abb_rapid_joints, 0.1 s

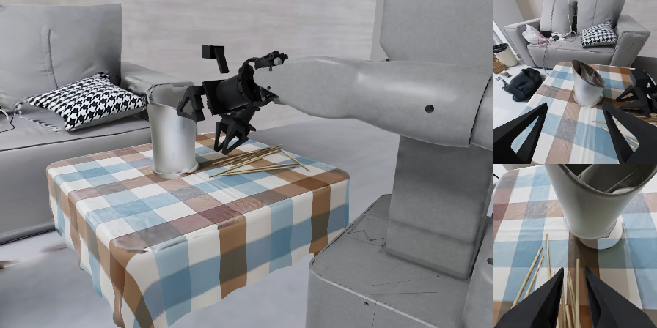R joints -18 -15 41 81 10 -34 52, 529 99 44, 9 66 -75, 97 -23 -9, 34. L joints -30 4 3 -125 3 27 -1, 450 259 188, 93 3 -37, 2 -100 -3, 89. Camera -115 792 329, 59 -74 -33, -78 -63 0
T_ROB_R: MoveAbsJ [-18.4,-15.0,41.2,81.1,9.5,-34.4,51.5], vmax, fine, tool0;
T_ROB_R: g_MoveTo 34.1;
T_ROB_L: MoveAbsJ [-30.0,3.9,3.1,-125.0,3.5,26.7,-0.7], vmax, fine, tool0;
T_ROB_L: g_MoveTo 89.2;

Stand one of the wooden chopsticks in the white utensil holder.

T_ROB_R: MoveAbsJ [-18.4,-14.5,41.1,80.2,9.3,-32.8,51.4], vmax, fine, tool0;
T_ROB_R: g_MoveTo 34.9;
